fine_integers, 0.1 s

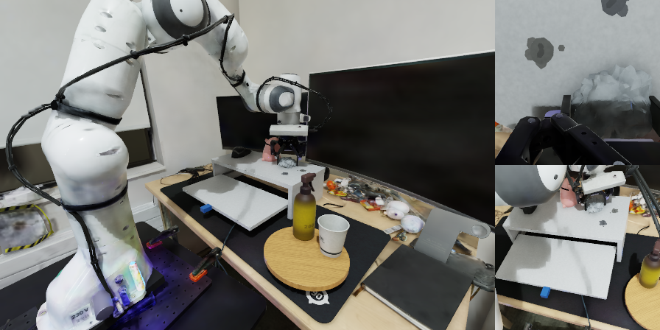R 641 -137 146, 2 2 -100, -33 94 2, 75. Camera -139 -500 449, 76 56 -33, 58 -81 -5
64126,-13714,14604,-5260,30749,335,7521

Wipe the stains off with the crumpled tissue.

61638,-17891,12943,-1289,31343,-23,3553
